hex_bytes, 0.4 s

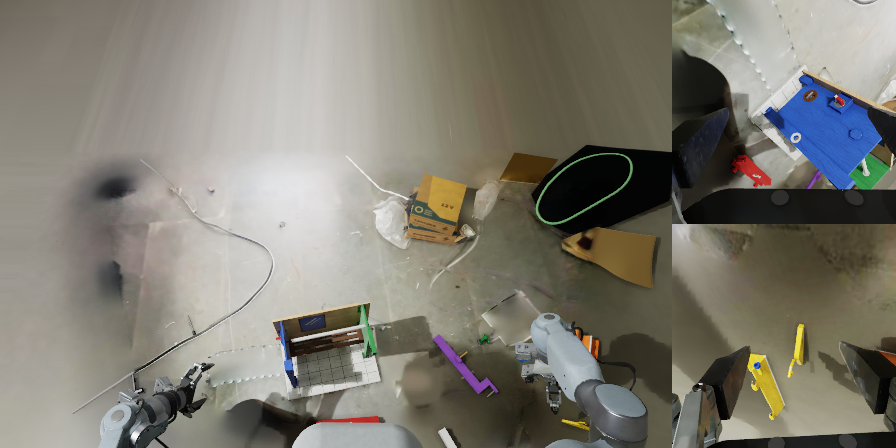R 621 1465 229, 28 85 -44, 30 36 88, 71. L -364 1310 259, 36 81 47, 25 -57 78, 101. Camera 1564, -1 87 50, 100 2 0

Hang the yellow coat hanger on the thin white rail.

70484A87C8107387D44EE7FC7FF7FD80580280D000
